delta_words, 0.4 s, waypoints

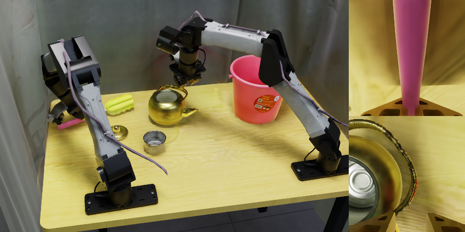R 39 717 1110, -3 92 38, 91 -13 39, 22. L -311 828 1075, 37 91 20, -49 1 87, 1. Camera 852, 0 61 79, 100 0 0

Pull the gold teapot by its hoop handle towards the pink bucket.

R left 3 up 1 away 8 tipaway 3 cw 4 open 1 L right 0 close 1
